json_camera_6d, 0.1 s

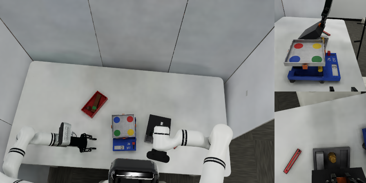R 102 220 1202, 4 17 98, -98 -20 7, 22. L -221 261 1190, 77 22 60, 2 93 -37, 40. Camera 1323, 0 -37 -93
{"right": {"position": [0.102, 0.220, 1.202], "rotation": [-0.212, 0.964, -0.158, -0.976, -0.202, 0.074], "gripper": 0.022}, "left": {"position": [-0.221, 0.261, 1.190], "rotation": [0.643, -0.292, -0.708, 0.017, 0.930, -0.367], "gripper": 0.040}}

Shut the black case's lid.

{"right": {"position": [0.099, 0.242, 1.213], "rotation": [-0.218, 0.962, -0.167, -0.975, -0.208, 0.073], "gripper": 0.020}, "left": {"position": [-0.221, 0.261, 1.190], "rotation": [0.643, -0.292, -0.708, 0.018, 0.930, -0.368], "gripper": 0.040}}
